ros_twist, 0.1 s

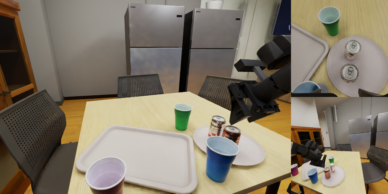R 376 -6 171, 67 3 -74, -3 -100 -6, 74. Camera 104 413 385, 89 -31 -32, -33 -94 0

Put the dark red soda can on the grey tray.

twist: {linear: {x: 0.015, y: -0.024, z: 0.002}, angular: {x: -0.05, y: 0.01, z: -0.04}}
gripper: {position: 0.074}
